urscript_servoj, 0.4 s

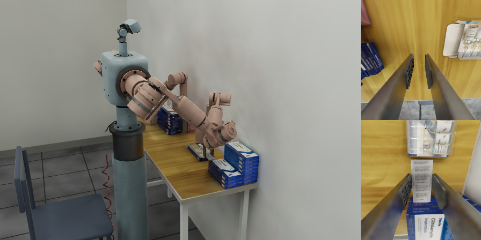R joints -44 80 44 -93 45 110 -35, 389 -148 65, 3 12 -99, 100 0 3, 35. L joints -123 -95 146 -105 -29 124 -67, 389 185 84, 1 0 -100, -6 -100 0, 19. Camera -383 -1654 871, 35 87 -34, 93 -38 0
servoj([-0.7607, 1.3997, 0.7625, -1.6296, 0.7926, 1.9197, -0.6103]) # right
rq_move(147) # right
servoj([-2.1449, -1.6517, 2.5543, -1.8336, -0.5117, 2.1653, -1.1653]) # left
rq_move(195) # left

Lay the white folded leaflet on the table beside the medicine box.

servoj([-0.7768, 1.3798, 0.7778, -1.6614, 0.7840, 1.9362, -0.6124]) # right
rq_move(160) # right
rq_move(192) # left
